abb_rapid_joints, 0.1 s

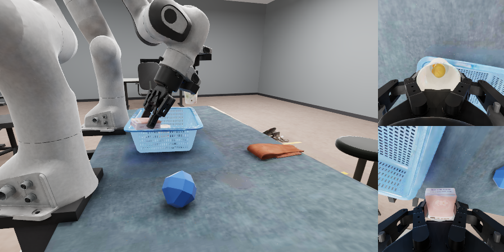R joints 5 -17 26 -160 11 113 -50, 190 -124 146, -48 -19 -85, 42 -91 -3, 48. L joints 9 -22 -19 -160 -10 139 -54, 359 198 189, 0 1 -100, 13 -99 -1, 66. Camera 240 -663 294, 12 95 -30, 99 -13 0
T_ROB_R: MoveAbsJ [4.9,-16.9,26.5,-160.3,11.5,113.1,-50.0], vmax, fine, tool0;
T_ROB_R: g_MoveTo 47.5;
T_ROB_L: MoveAbsJ [8.8,-22.4,-19.0,-160.4,-10.0,138.6,-53.9], vmax, fine, tool0;
T_ROB_L: g_MoveTo 66.1;

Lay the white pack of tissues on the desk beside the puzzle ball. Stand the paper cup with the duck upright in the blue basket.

T_ROB_R: MoveAbsJ [1.0,-19.4,22.7,-164.9,10.9,114.6,-50.2], vmax, fine, tool0;
T_ROB_R: g_MoveTo 7.2;
T_ROB_L: MoveAbsJ [4.5,-25.8,-21.9,-162.6,-14.0,137.7,-58.4], vmax, fine, tool0;
T_ROB_L: g_MoveTo 66.0;
